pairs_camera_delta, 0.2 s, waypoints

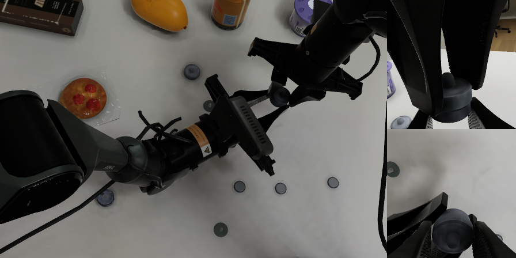R 137 -55 677, -25 40 88, 92 38 9, 29. L 128 -42 701, 83 -43 34, 52 83 -22, 25. Camera 708, 10 -38 -92

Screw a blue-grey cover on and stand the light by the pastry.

R: position x=+2 y=-3 z=-3 rotation rx=+0.5 ry=+0.2 rz=+0.0 grip=-12 | L: position x=+1 y=+0 z=-1 rotation rx=+0.0 ry=-0.1 rz=+0.6 grip=+12
